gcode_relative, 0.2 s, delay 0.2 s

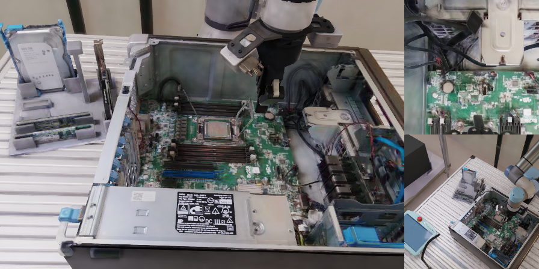R 324 34 94, 0 0 -100, 100 -6 0, 0. Camera 759 -129 472, -69 9 -72, 6 100 7

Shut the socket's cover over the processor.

G91 G1 X-0.2 Y-7.4 Z1.9 A0.0 B0.0 C0.0 S0.1
